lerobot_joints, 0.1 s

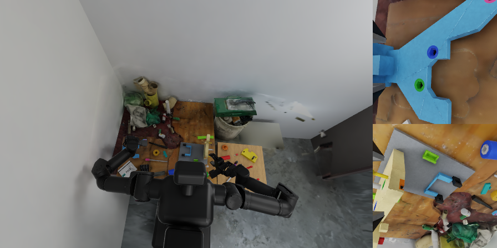R joints 54 -81 -8 -146 28 17 12, 290 -169 180, 54 55 -64, 60 28 75, 64. L joints -12 73 -39 -106 -39 45 -76, 344 524 89, 0 41 -91, -98 -16 -7, 52. Camera -85 14 1424, 47 2 -88, 9 -100 2
{"right_j1.pos": 54.4, "right_j2.pos": -81.5, "right_j3.pos": -7.7, "right_j4.pos": -145.7, "right_j5.pos": 27.7, "right_j6.pos": 17.2, "right_j7.pos": 12.3, "right_grip.pos": 60, "left_j1.pos": -11.7, "left_j2.pos": 72.6, "left_j3.pos": -38.9, "left_j4.pos": -106.1, "left_j5.pos": -39.4, "left_j6.pos": 44.6, "left_j7.pos": -76.1, "left_grip.pos": 49}

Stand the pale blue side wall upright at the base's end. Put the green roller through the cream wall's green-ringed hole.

{"right_j1.pos": 55.0, "right_j2.pos": -83.5, "right_j3.pos": -7.3, "right_j4.pos": -145.3, "right_j5.pos": 30.6, "right_j6.pos": 16.5, "right_j7.pos": 12.1, "right_grip.pos": 60, "left_j1.pos": -13.3, "left_j2.pos": 71.2, "left_j3.pos": -41.4, "left_j4.pos": -103.2, "left_j5.pos": -43.1, "left_j6.pos": 43.5, "left_j7.pos": -77.7, "left_grip.pos": 48}
